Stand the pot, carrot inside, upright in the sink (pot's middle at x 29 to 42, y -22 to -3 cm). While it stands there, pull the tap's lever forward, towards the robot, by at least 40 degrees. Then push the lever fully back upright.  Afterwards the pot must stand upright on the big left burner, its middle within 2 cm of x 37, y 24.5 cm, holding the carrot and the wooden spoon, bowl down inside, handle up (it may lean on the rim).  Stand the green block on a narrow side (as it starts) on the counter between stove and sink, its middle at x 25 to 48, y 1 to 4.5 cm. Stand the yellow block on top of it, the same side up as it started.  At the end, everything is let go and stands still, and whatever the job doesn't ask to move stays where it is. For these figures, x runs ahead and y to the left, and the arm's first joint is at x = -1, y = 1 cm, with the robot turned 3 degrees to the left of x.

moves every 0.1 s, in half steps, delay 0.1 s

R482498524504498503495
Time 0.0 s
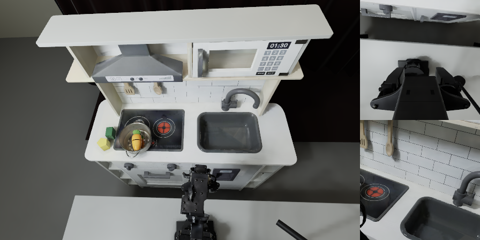C560 R503653280504600508400504496050

R461500549503494505495
R463502544501492506500
R460506547497490508494
R454502557501492506494
R447502565501490506500
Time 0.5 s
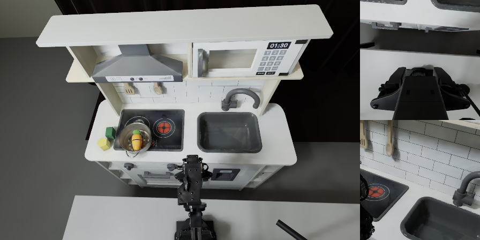C560 R497651289500599515400501497043

R459506544498490505500
R460506541498492505494
R454504553501492506494
R445506561502490508500
R458510542498492505500
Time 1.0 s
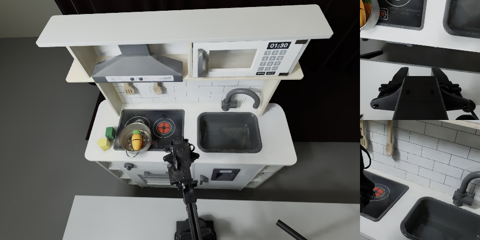C560 R488648302495598521400496492036

R458512542497492504494
R449510552501494506494
R442512560500492509500
R457516540495492504500
R457520540497494504500
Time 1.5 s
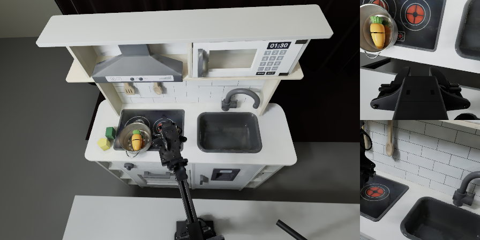C560 R480648315489596525401492488030

R447520551503494505500
R439524558501492506500
R453524537495492504500
R454532535497494504500
R451536541501494506500
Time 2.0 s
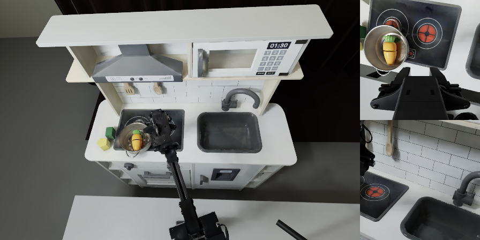C560 R471649327484594530402488485030

R448542540500492504500
R454540533497492504500
R467530515496494502500
R474532506496496502500
R475534503
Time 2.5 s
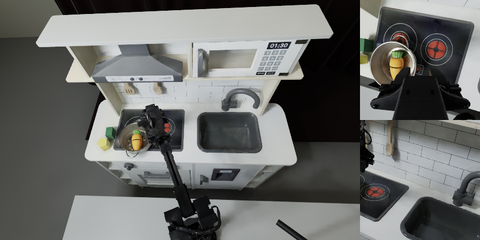C560 R464653335480592534403486482030

R475538503494496501500
R476538500494496501500
R478536499494496501500
R479532497494496501500
R479532497494496501500
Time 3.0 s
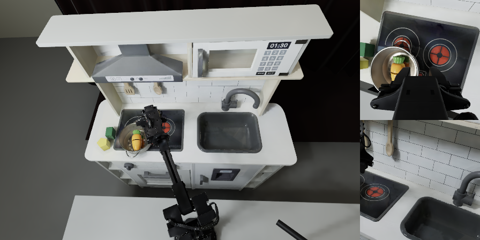C560 R462656338478591536403485481030

R480534496494496501500
R480532496494496501500
R484526494493496499500
R484520494493496499500
R486518493493496499500
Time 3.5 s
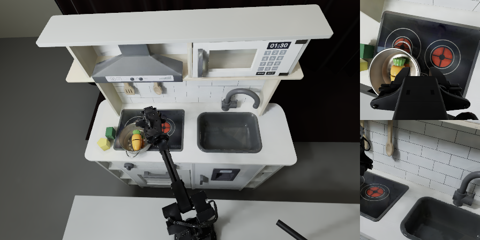C560 R461658339477590537403484480030

R486518493493496499500
R486518493493496499500
R486520493493498499500
R487518491494498501500
R487518491493496499500
R486516493495496498500
R486516493496496500500
R488516493495496498500
R488514493495498498500
R488516493495498498500
R488516493494496501500
R488516493494496501500
R488514493
R488514493
R488516493495498498500
R490516493495498498500
R488516493495496498500
R488516493496496500500
R488516493496496500500
R490516493495498498500
R490516493493498499500
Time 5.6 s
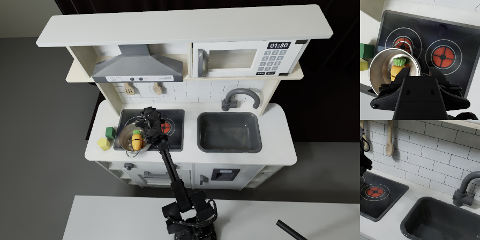C560 R460659338477590536403484480030

R489514494495496498500
R485528487495496498500
R484544479495498498500
R481554478495496498500
R482556484494496501500
R484554490494498501500
R484556490495498498500
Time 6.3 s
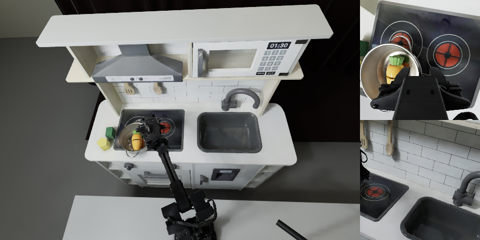C560 R459667337477590536403483480030

R484540490495496498469
R486528489492496497469
R489520490493496499483
R491520491493498499493
R491518491494498496493
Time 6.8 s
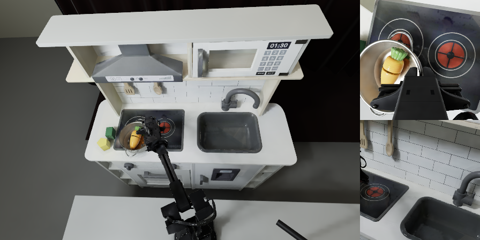C560 R458670337476590537404483480007

R489518492495498498493
R489486492493498499493
R491454491493498499493
R503434492495496498493
R511428495
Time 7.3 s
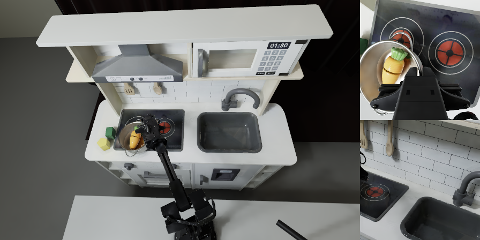C560 R458666336477592532403483480007

R507454497
R501484497
R498504496
R496506497
R496506495
R496506495
R496506495
R496506495
R496506495
R496504497
R496504497
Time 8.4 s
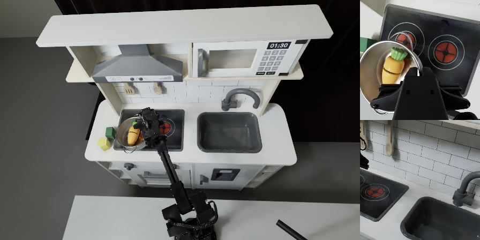C560 R459658336477592533404484479007

R497504499
hold
R497504499
R497504499
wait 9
R530502499500508500493
R559504499500514500493
R551500500501512502493
R556494502504514503493
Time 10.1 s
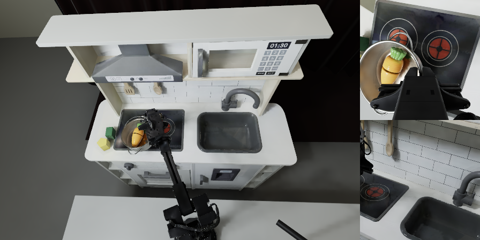C560 R465660335480593531403485483007

R564494501504516503493
R576492502504518503493
R580494502504520503493
R580494502504522503493
R578494501503520501493
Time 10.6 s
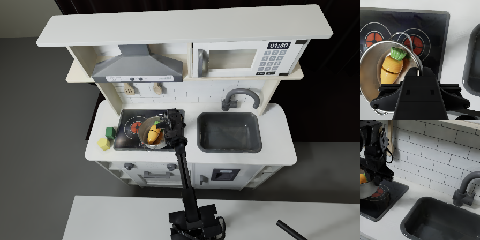C560 R481660335484593533401485495007

R580496500503520501493
R580498500504520503493
R579500498504520503493
R580502500503520501493
R580502500503520501493
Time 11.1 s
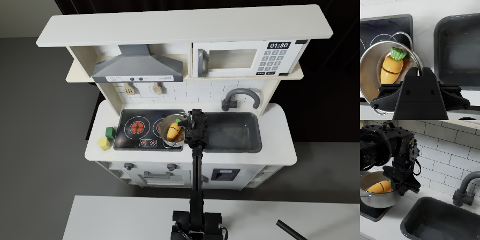C560 R499661335489593536402485509007

R580502500504520503493
R580508500503520501493
R580514500501522502493
R578514501501520502493
R578520501501520502493
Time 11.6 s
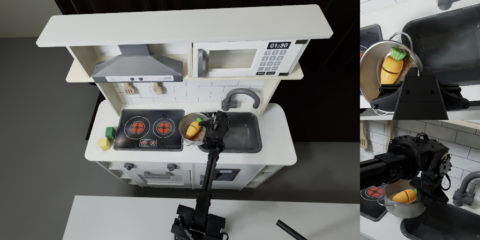C560 R517662334494592538404485523007

R579520503503520501493
R575520500503520501493
R573528501503520501493
R571536500501520502493
R568540499501518502493
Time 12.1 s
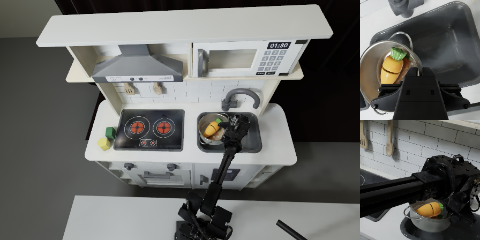C560 R535668334500592539408485537007

R549552501501514502493
R529556502500510500493
R515556499501506502493
R510546498501506502493
R510526498
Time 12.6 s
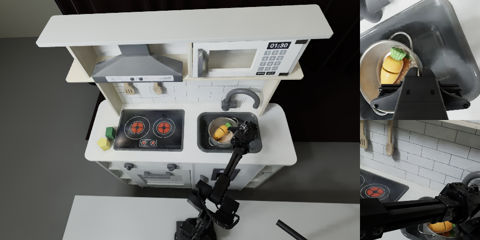C560 R543681335503592539411485543007

R505522497
R504522498
R502522499
R502520499
R502518499
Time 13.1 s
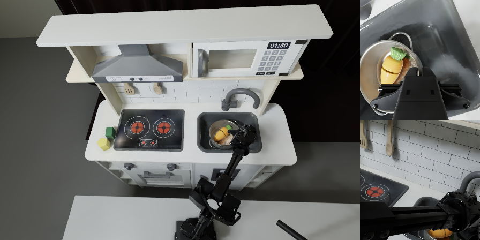C560 R544685336504592540412485545007

R502518499
R501522497
R503524496
R502522495
R500520496
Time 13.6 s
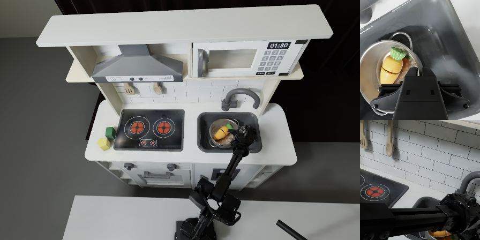C560 R545685336505590543412484545007

R499520494
R499520494
R500518496
R500518496
R499518494
R499518494
R500520496
R500520496
R499518494
R499518494
R500520496
R500520496
R499518494
R499518494
R500520496
R500520496
R499518494
R499518494
R500520496
R500520496
R499518494
R499518494
R500520496
R500520496495500503522
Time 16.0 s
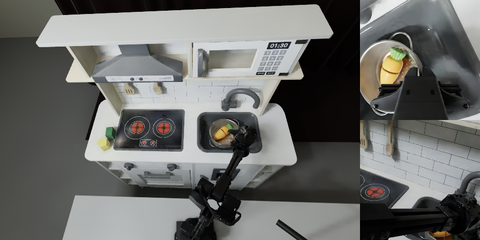C560 R545685336505590543412483545007

R499518494495498503522
R497518495496498502517
R500508496
R501506497
R501504497
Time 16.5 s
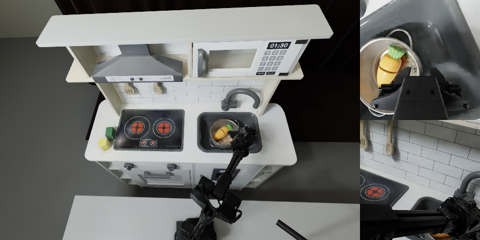C560 R544688336504591541412483545028

R501506497
R507474497
R511442495
R510430507512498492500
R510428517525494484500
R500438529529492482493
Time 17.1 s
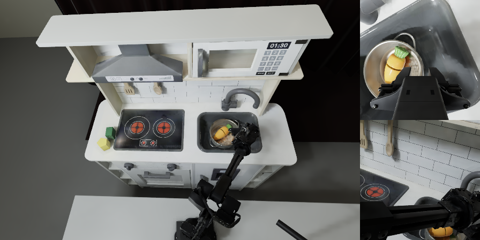C560 R545680336504590543411484542028

R496446539532490478493
R490454544534488478492
R483458548533488480495
R480464551531486481495
R481470553531486481500
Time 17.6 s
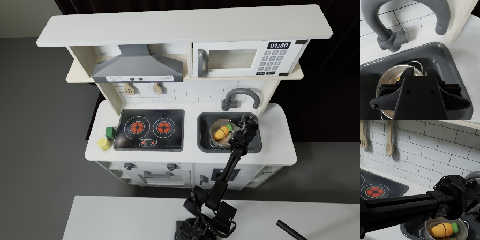C560 R546667346516572567405492531018

R487484533519492489500
R489494529514494493500
R493494537519492489500
R490496536517492490500
R491506522507496497500
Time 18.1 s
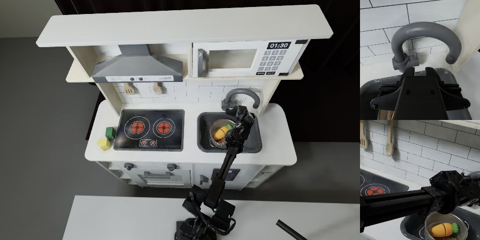C560 R544661355518555582403499523016

R495508518505498497500
R496508520505498497500
R499510521504498498500
R498510519
R498510519504498498500
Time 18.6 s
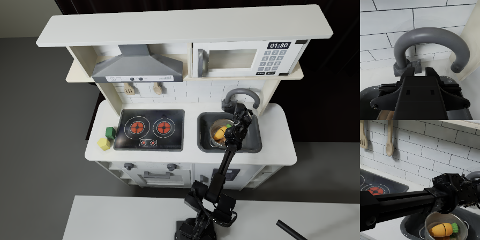C560 R543662359518550584402501521016

R496510520
R497510517504498498500
R496508511
R498506505
R497504504
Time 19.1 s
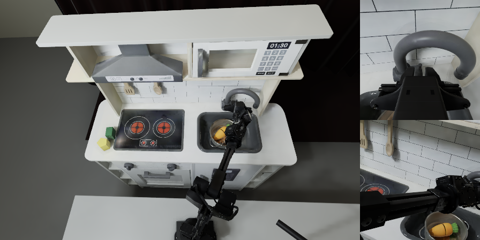C560 R544662362518548586402502519016

R497506504
R497506504
R497504504
R497504504
R496506502
R496506502
R497504504
R496504502
R496506502
R496504502
R496504502
R496504502
R496504502
R496504502
R499504503
R499504503
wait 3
R501506511
R504512522
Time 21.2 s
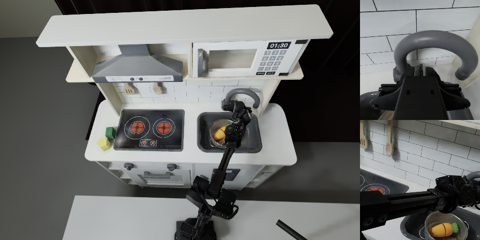C560 R543663362518548586402502519016

R506516528
R505518529
R501512517
R500508504
R500500500499500498495
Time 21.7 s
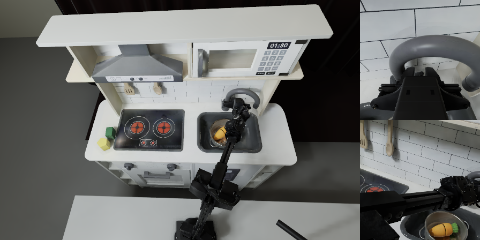C560 R544665368517547586402500519016

R500500500499500498495
R500500500499500498495
R500498500500500500495
R500498500500500500495
R498500501500498500495
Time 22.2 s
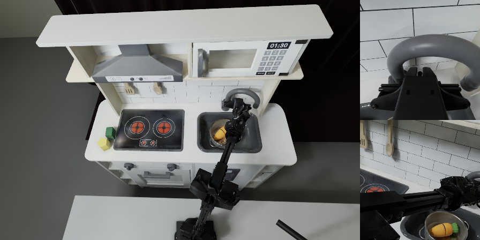C560 R545665368518547586402501520008

R498498501500498500495
R498500501499498498495
R498502490499500498508
R496506478
R496504473
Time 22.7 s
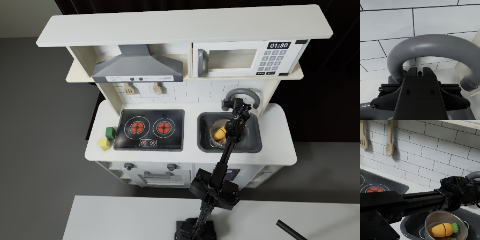C560 R545666367519547586402501521008

R498512468
R497514470
R499516474
R497514479
R500508487
